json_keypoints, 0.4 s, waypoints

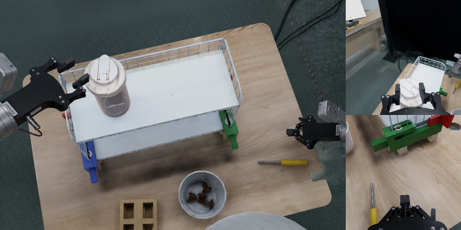R 343 -324 69, 34 77 -54, 90 -43 -5, 0. L 454 170 517, 47 -84 -28, -87 -50 0, 35. Camera 110 77 1217, 30 -8 -95, -25 -97 0
{"right": {"points": [302.4, -416.3, 134.4, 334.1, -319.6, 69.9, 352.1, -328.3, 69.0]}, "left": {"points": [397.1, 270.1, 550.0, 430.4, 156.3, 516.8, 477.8, 183.3, 516.5]}}

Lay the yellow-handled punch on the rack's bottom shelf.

{"right": {"points": [240.5, -450.4, 122.8, 259.7, -350.8, 57.9, 278.9, -356.6, 57.8]}, "left": {"points": [397.2, 270.1, 550.3, 430.4, 156.4, 517.0, 477.8, 183.4, 516.6]}}
